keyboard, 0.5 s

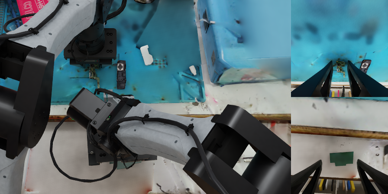R -20 876 208, -3 100 9, 99 2 10, 85. L -84 843 392, -2 100 -2, 100 2 2, 37. Camera 858, 3 94 35, 100 -3 0

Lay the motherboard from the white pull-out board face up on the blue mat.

L> d7 r52 s5 i13 e2 l18 z13
